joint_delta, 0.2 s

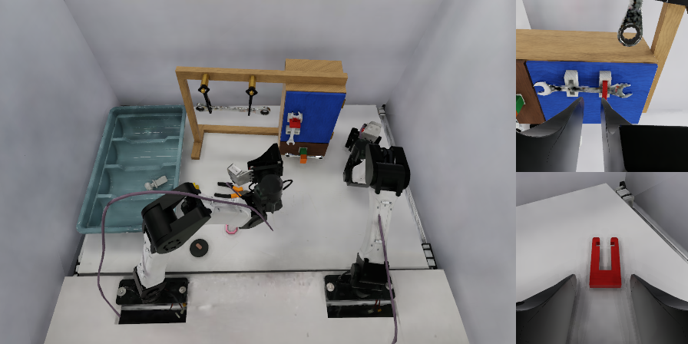R joints -8 140 65 69 17 2, 562 -436 21, 90 -43 -9, -43 -90 0, 58. L joints -61 115 62 53 -68 -91, 370 -58 214, 99 12 0, -1 3 100, 20. Camera -167 10 942, 53 -2 -85, -2 -100 1

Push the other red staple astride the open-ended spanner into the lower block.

R499502501512500498501 L500500500500500500499
